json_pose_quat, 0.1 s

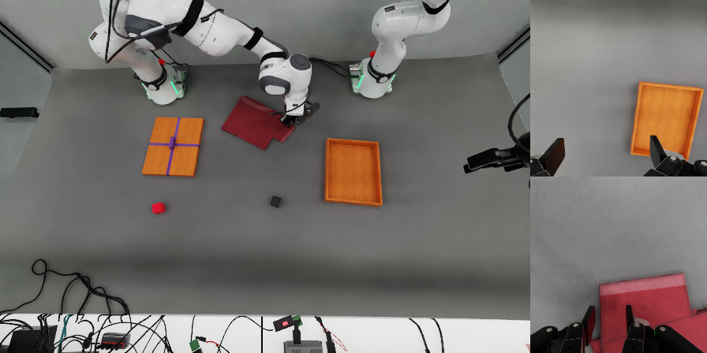R 209 116 37, 0 -2 -100, 67 -74 1, 36. L 599 545 413, -6 2 -100, 1 -100 -2, 89. Camera 800 30 941, -34 -4 -94, 0 100 -4
{"right": {"position": [0.209, 0.116, 0.037], "rotation": [0.007, 0.933, 0.361, -0.005], "gripper": 0.036}, "left": {"position": [0.599, 0.545, 0.413], "rotation": [0.012, -1.000, -0.007, 0.027], "gripper": 0.089}}

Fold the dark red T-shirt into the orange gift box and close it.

{"right": {"position": [0.211, 0.122, 0.021], "rotation": [-0.001, 0.934, 0.359, 0.000]}}
